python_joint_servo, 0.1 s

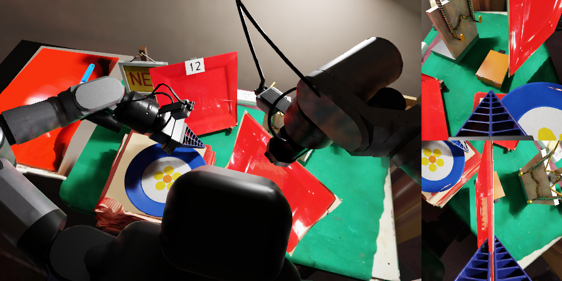R joints -1 -154 -49 -101 27 -80 89, 291 -106 279, 21 17 -96, 76 -64 6, 6. L joints -89 91 -80 -106 -24 -48 -17, 376 95 125, 7 -84 -54, -100 -9 0, 0. Camera -76 -40 843, 55 13 -83, 24 -97 0
right.servo_j([-0.021, -2.695, -0.859, -1.765, 0.467, -1.401, 1.549])
right.gripper.move(0.006)
left.servo_j([-1.558, 1.581, -1.402, -1.850, -0.427, -0.844, -0.296])
left.gripper.move(0.000)

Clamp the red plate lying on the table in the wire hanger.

right.servo_j([-0.040, -2.775, -0.910, -1.718, 0.516, -1.390, 1.488])
right.gripper.move(0.000)
